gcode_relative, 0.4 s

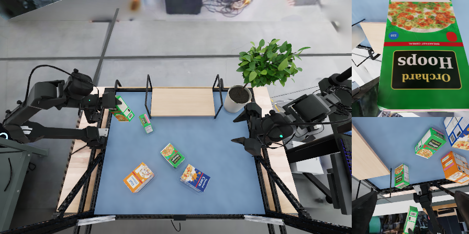R -46 -213 342, 12 61 -78, -96 26 5, 80. L 91 285 314, 33 -54 -77, 19 84 -51, 71. Camera -252 15 920, 41 0 -91, 0 -100 0

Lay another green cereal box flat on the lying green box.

T1 G91 G1 X0.0 Y0.0 Z0.0 A0.0 B0.0 C0.0 S79.8
T2 G91 G1 X-20.1 Y-93.4 Z-44.1 A-3.6 B19.5 C4.8 S66.3
